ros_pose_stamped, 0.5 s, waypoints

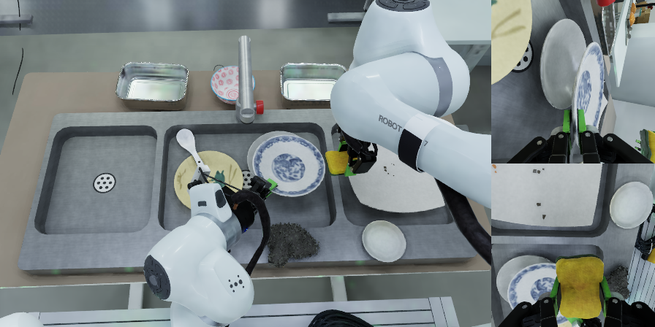R 367 -225 192, -16 -1 -99, -98 -10 16, 44. L 358 -74 98, 67 -59 -46, 36 -29 89, 7. Camera -4 4 878, 48 -3 -88, -4 -100 2
right_pose: {position: {x: 0.3666, y: -0.2251, z: 0.1921}, orientation: {x: 0.738, y: -0.670, z: -0.056, w: 0.059}}
right_gripper: {position: 0.0444}
left_pose: {position: {x: 0.3582, y: -0.0744, z: 0.0982}, orientation: {x: 0.775, y: 0.361, z: 0.209, w: 0.475}}
left_gripper: {position: 0.0066}

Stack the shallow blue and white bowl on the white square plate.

right_pose: {position: {x: 0.3222, y: -0.1733, z: 0.1792}, orientation: {x: 0.737, y: -0.668, z: -0.069, w: 0.077}}
right_gripper: {position: 0.0047}
left_pose: {position: {x: 0.3305, y: -0.0707, z: 0.1151}, orientation: {x: 0.808, y: 0.220, z: 0.132, w: 0.530}}
left_gripper: {position: 0.0001}
